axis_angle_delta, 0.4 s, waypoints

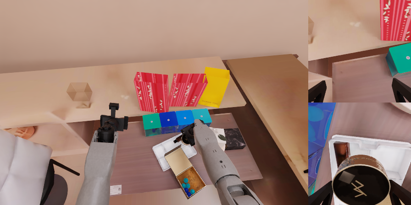R 577 -141 118, 12 8 -99, -86 -50 -15, 73. L 585 277 366, 76 6 -64, -3 -99 -12, 89. Base. Camera 162 57 1070, 60 2 -80, 1 -100 -2

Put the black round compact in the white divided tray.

right position: -0.2 -1.1 -1.5; rotation: -0.58 0.80 -0.15 3.8; gripper: 6.7
left position: 0.0 0.0 0.0; rotation: -0.39 -0.88 0.27 0.2
base: 0.0 0.0 0.1
